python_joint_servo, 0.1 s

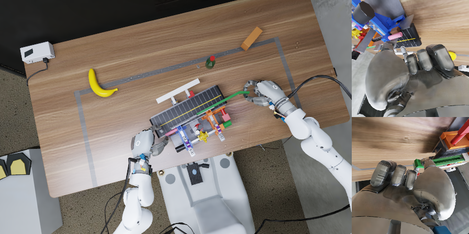R joints -72 -60 -3 -116 -2 -15 8, 529 -253 114, 18 49 -86, -93 36 1, 7, tips -56 -156 226, -55 -169 225, -28 -145 132, -7 -147 129, 13 -153 122. L joints 67 68 14 -145 -7 47 0, 450 132 155, 2 -49 -87, 93 33 -16, 20, tips -65 152 216, -65 181 218, -33 152 123, -12 154 120, 8 159 113. Camera 404 98 1133, 10 -3 -99, -28 -96 0
right.servo_j([-1.260, -1.050, -0.056, -2.026, -0.041, -0.268, 0.133])
right.gripper.move(0.007)
right.move_thumb(-0.056, -0.156, 0.226)
right.move_index(-0.055, -0.169, 0.225)
right.move_middle(-0.028, -0.145, 0.132)
right.move_ring(-0.007, -0.147, 0.129)
right.move_little(0.013, -0.153, 0.122)
left.servo_j([1.173, 1.188, 0.236, -2.535, -0.117, 0.829, -0.004])
left.gripper.move(0.020)
left.move_thumb(-0.065, 0.152, 0.216)
left.move_index(-0.065, 0.181, 0.218)
left.move_middle(-0.033, 0.152, 0.123)
left.move_ring(-0.012, 0.154, 0.120)
left.move_little(0.008, 0.159, 0.113)

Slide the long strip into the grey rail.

right.servo_j([-1.256, -1.045, -0.067, -2.047, -0.046, -0.289, 0.131])
right.gripper.move(0.000)
right.move_thumb(-0.056, -0.155, 0.226)
right.move_index(-0.055, -0.168, 0.225)
left.gripper.move(0.022)
left.move_index(-0.065, 0.180, 0.218)
